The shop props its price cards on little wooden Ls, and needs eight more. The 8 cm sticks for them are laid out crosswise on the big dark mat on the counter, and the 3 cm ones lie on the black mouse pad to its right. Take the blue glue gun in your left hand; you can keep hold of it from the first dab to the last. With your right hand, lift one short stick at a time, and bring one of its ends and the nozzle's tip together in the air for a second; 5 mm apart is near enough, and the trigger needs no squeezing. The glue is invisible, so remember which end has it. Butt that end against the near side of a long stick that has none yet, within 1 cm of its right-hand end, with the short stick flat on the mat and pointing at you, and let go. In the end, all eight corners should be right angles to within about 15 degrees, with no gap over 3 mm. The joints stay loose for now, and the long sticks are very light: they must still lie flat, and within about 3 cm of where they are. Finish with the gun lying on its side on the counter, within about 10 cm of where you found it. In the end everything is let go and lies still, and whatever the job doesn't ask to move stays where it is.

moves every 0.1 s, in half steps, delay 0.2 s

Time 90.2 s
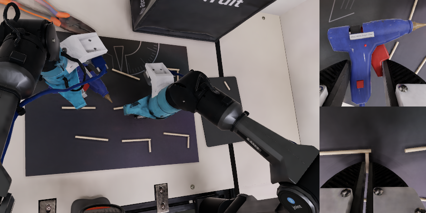C562 R571678287500600499598500521003 L524667297539592503551481416045

R502500498500500500514
R502500498500500500510
R502500498500500500506
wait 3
R512476503500500500512
R521450506500500500512
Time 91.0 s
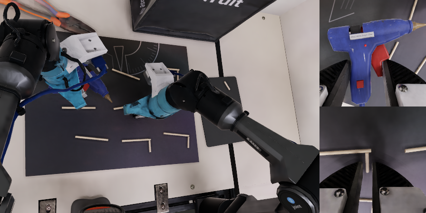C562 R572678287500600499598500521012 L524667297539592503551481416045

R544452517500496500508
R561462527502490500500
R575478534502486500500
R558486524502488500500
R562492521502486500500
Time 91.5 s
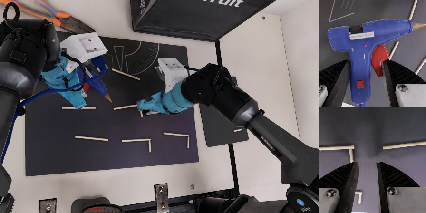C562 R581672291500600498597500524023 L524667297539592503551481416045

R568492522502484500500
R579492529502484500500
R560492523502488500500
R560492523502486500500
R568492526502484500500
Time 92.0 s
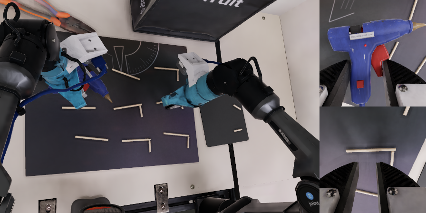C562 R595671296500600497595501532023 L524667297539592503551481416045

R579492529502482500500
R560492523502488500500
R560490525502486500500
R565490531502486500500
R577490535502484500500
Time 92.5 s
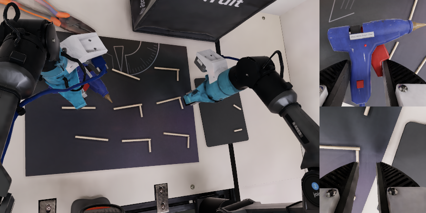C562 R608671300500600497591501540023 L524667297539592503551481416045

R559496527500488500500
R559498527500486500500
R565498529500484500500
R577496533500484500500
R560496525500488500500
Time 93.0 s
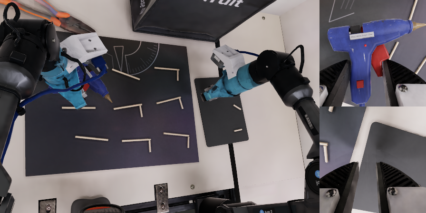C562 R622669305500600498587501549023 L524667297539592503551481416045

R556496524500488500500
R556498524500486500500
R558498524500486500500
R550498522500490500500
R536498516500492500500
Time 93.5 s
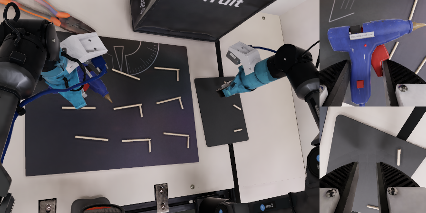C562 R635669310499600498583502556023 L524667297539592503551481416045

R528498515
R525498513
R521498512
R519498510
R517498510
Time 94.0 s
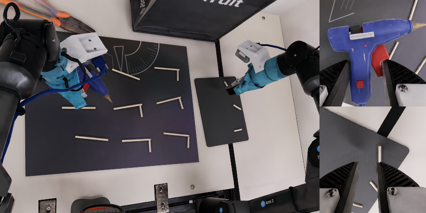C562 R642669313499600498581502559023 L524667297539592503551481416045

R517500510502498500500
R517500510
R513500509
R507498509
R501498506
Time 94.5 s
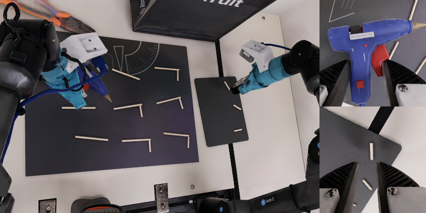C562 R645669314499600498580502560023 L524667297539592503551481416045

R499498506
R499498506
R499498506
R500500504
hold
hold
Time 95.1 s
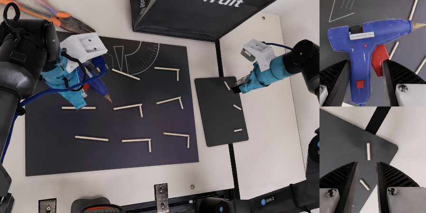C562 R645669314499600498580501560023 L524667297539592503551481416045

hold
R500522502
R498544504498498500500
R498556504
R496556504
R496544504
R496532504
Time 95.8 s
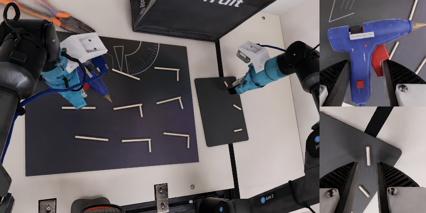C562 R645676314499600496580503560023 L524667297539592503551481416045

R498520502
R498514502
R498514500502498500476
R496514500500498500476
R496514496500498500488
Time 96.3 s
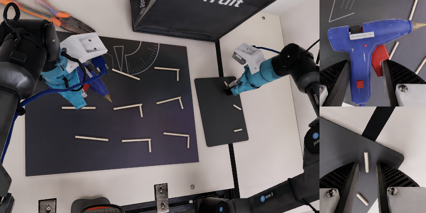C562 R646678315499600497580502560012 L524667297539592503551481416045

R496514496
R498514496
R498514496
R498478496
R498446496
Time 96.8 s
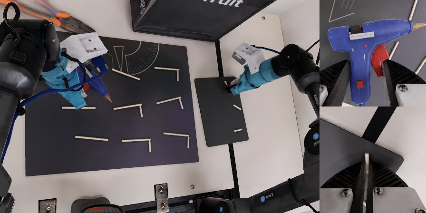C562 R645678315499600498580502560003 L524667297539592503551481416045

R498448496
R500456498
R500470502
R502478502
R502478502
R502478504
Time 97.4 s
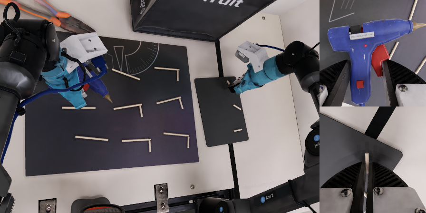C562 R645674315498600496580503560003 L524667297539592503551481416045

R502480504
R500488502
R500494500
hold
hold
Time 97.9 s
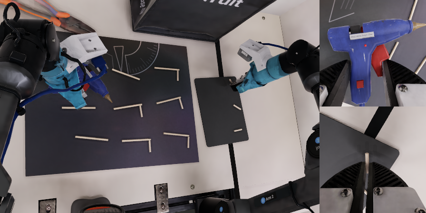C562 R645671315499600498580502560003 L524667297539592503551481416045

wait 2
R473498489502500500498
R444496478504500502498
R434498475506502505498
R428500474507502507498
R422500475511504507498
R417500473513504509498
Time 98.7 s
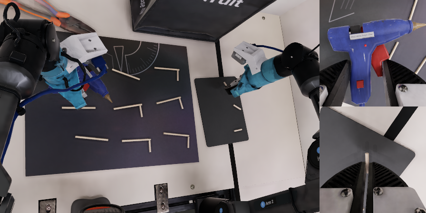C562 R636670311498600499578503562003 L524667297539592503551481416045

R436500481509504507498
R436500481509504507498
R430500478511504509498
R421500471511506509498
R436502479509504509498
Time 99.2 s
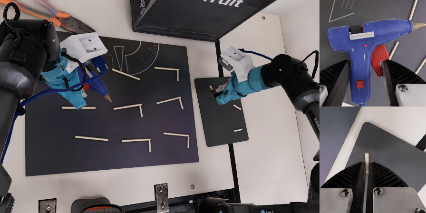C562 R622669305494600505579501562003 L524667297539592503551481416045

R436500481509506509498
R430500478509506509498
R420498473511506509498
R436500479509504507498
R438500479509504507498
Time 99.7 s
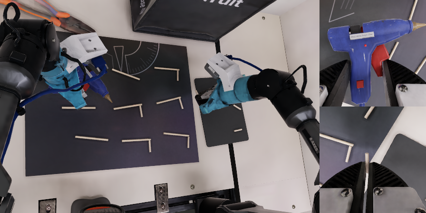C562 R607667300490599511579501561003 L524667297539592503551481416045

R432500478509506509498
R420498473511506509498
R438500479509504507498
R440500479509504507498
R436500479509504507498
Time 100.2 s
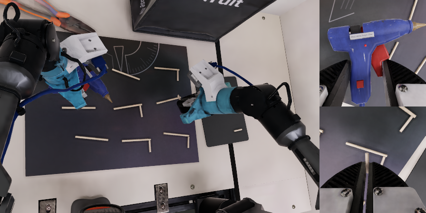C562 R592666294485597517579502561003 L524667297539592503551481416045

R426498476511504507498
R444500482509504505498
R444500482509504507498
R436498479511504507498
R424498476513504508498
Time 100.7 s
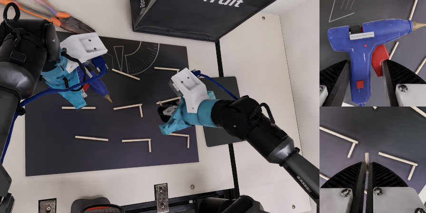C562 R580665289481596522580501560003 L524667297539592503551481416045

R441498483509504507498
R441498485509504507498
R436500483509502505498
R428500482509502505498
R437500489508502505498
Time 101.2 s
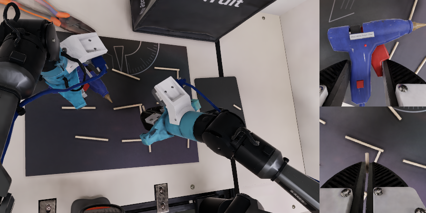C562 R567664283478593529580500559003 L524667297539592503551481416045

R446502500506502505498
R453504507
R459506510
R465506510
R471506507
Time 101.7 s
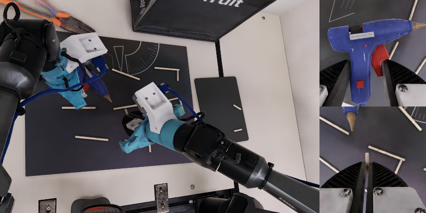C562 R556663282477592532581500559003 L524667297539592503551481416045

R475508507
R481508508
R485510512
R486510515
R489510513
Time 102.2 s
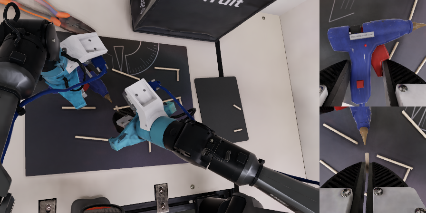C562 R551663283476591533581501559003 L524667297539592503551481416045

R495510508
R498510504
R500512502
R500512502
R500510504
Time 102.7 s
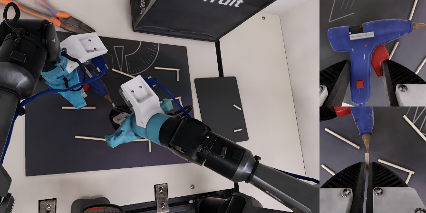C562 R550663284476591533581501559003 L524667297539592503551481416045

R500508504
R500504502
hold
hold
hold
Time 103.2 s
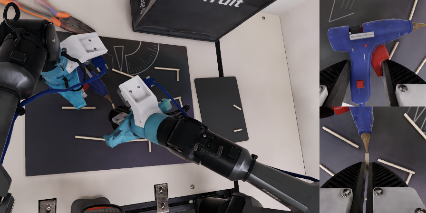C562 R550664284477592532581500559003 L524667297539592503551481416045

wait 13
R519502494496504500498
R540502488494508497498
R551502494488522497498
R554500500482534498498
R553500510478542498498
R551500514476544497498
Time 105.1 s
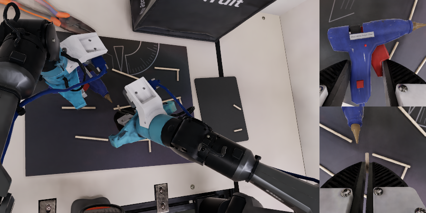C562 R556666284481593530585500552003 L524667297539592503551481416045

R544500519476544497498
R544506521474544495498
R538510524474544495498
R533512528474544495498
R519514532474544495498
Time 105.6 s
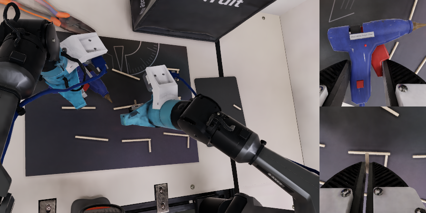C562 R565666289491597521597503525003 L524667297539592503551481416045

R510514535472544497498
R502514534472544497498
R500514534472544497498
R497518530476538495498
R497520524482528496498
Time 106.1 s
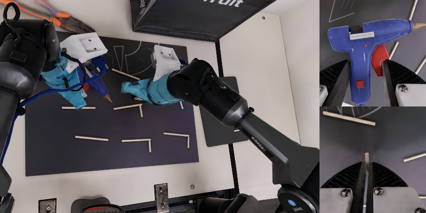C562 R566670299498600508600502495003 L524667297539592503551481416045

R498520518486520498498
R501514512488516499498
R501512508492510501498
R502512502494506501498
R502512500494504501498
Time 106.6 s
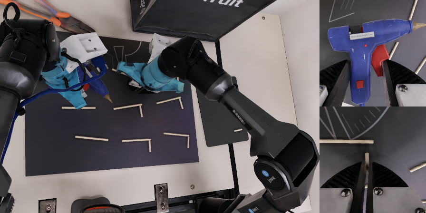C562 R566674304501600501598499482003 L524667297539592503551481416045

R502512502
R502512504
R500510504
R496504504
R496500502
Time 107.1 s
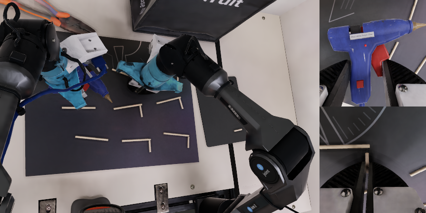C562 R567677304502600498598497480003 L524667297539592503551481416045

R496496502
R496496502
R496496500
R496498500
hold
hold
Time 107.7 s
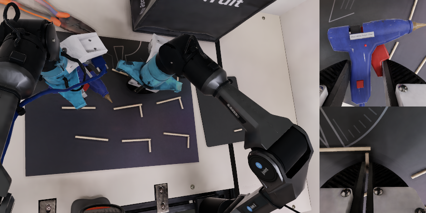C562 R567678305501600498598498480003 L524667297539592503551481416045

hold
R504500504
R505502509
R505502509
R504500504
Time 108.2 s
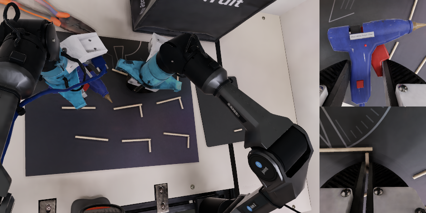C562 R566678305500600498598499479003 L524667297539592503551481416045

hold
hold
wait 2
R502500498500500498514
R502500498500500498510
R500500498500500500506
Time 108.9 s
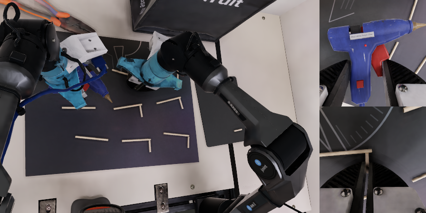C562 R567678306500600498598499479005 L524667297539592503551481416045

hold
hold
hold
R510476497500500500512 L476500497
R518452498500500500512 L452502497
R547452497500486500508 L432502495
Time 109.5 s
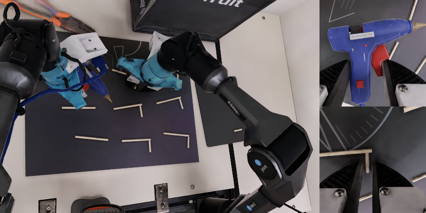C562 R567678306500600498598499479016 L524667297539592503551481416045

R571462498502472500500 L424502492
R563478499502472500500 L445502490
R569490496500466500500 L445500488
R575494496502460500500 L441502487
R560494501504468502500 L453502487
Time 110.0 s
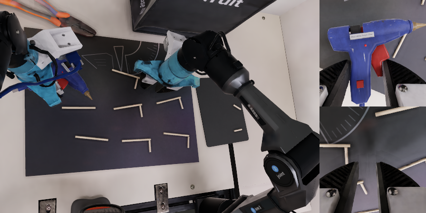C562 R578672305501600496600499493023 L511667297539592504552482416045

R564492503504466502500 L447502488
R570492504506462503500 L441502487
R558494502504468502500 L453502487
R562494501504466502500 L453502487
R568494502504462502500 L451502487
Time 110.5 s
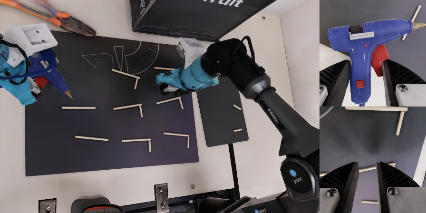C562 R592671303501600495599500517023 L499667296539592504552482417045

R558494502506468501500 L463502486
R562494503506466501500 L479502490
R570494502506462501500 L493502491
R560494503504468500500 L499502492
R566494501504464500500 L499502492
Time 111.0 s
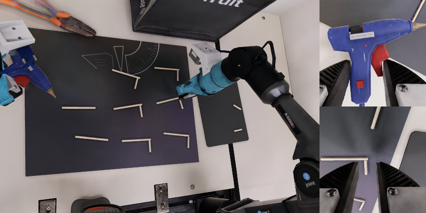C562 R605671302500600495592502538023 L493667296540592504552481417045

R572494502504462500500 L499502492
R560494501504466500500 L499502494
R564494501504466500500 L498502496
R572494500504462500500
R562494501506468501500
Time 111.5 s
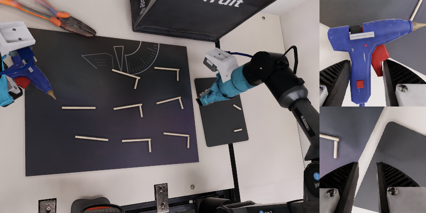C562 R617670301500600495582503558023 L493667295540592503551481416045

R566494499504464500500
R572494500504460500500
R560496501504466500500
R564494501504466498500
R572494502504462498500
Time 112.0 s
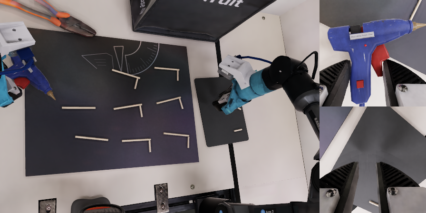C562 R632670300499600495565504576023 L493667295540592503551481416045

R562494501504468498500
R560494503504468498500
R556496504504472498500
R556496506504472498500
R548498505502476500500
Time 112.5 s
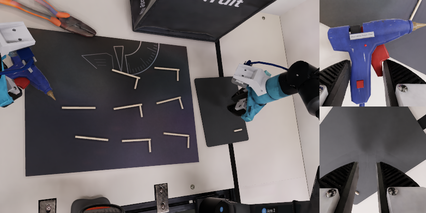C562 R643669300499600497548503588023 L493667295540592503551481416045

R540500502502484500500
R532500502500490500500
R524500501
R520500500
R520502498
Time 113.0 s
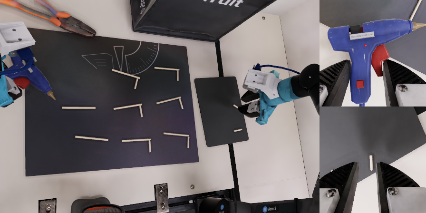C562 R651669300499600498539502592023 L493667295540592503551481416045

R520502498500496500500
R520500498
R514500500
R508500501
R504502500
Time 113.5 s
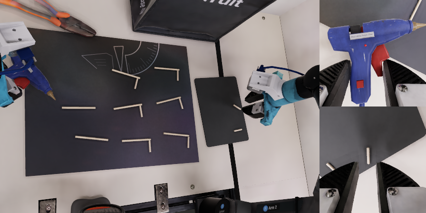C562 R654668300500600498538502593023 L493667295540592503551481416045

hold
hold
hold
R500522500
R500544498500502500500
